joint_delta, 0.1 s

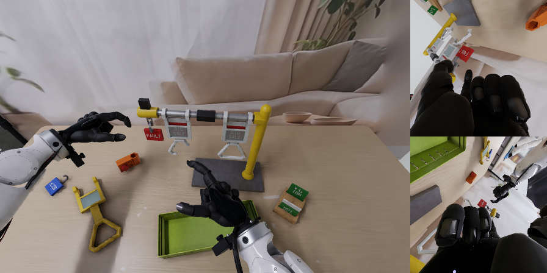R joints -102 -67 57 -106 -26 -4 -14, 382 41 194, 10 99 5, -99 10 7, 87, tips -59 -96 199, -38 -217 210, -4 -123 119, -5 -129 104, 21 -117 96. L joints 68 -51 -74 -69 10 -32 -22, 558 231 236, -5 -98 -21, 100 -4 -2, 38, tips -24 134 205, 0 175 196, -4 127 108, 4 136 94, 15 128 80. Camera 162 -9 622, 70 1 -72, 0 -100 -1

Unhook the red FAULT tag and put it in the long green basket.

L409471532569523477473497t501501500i501499499
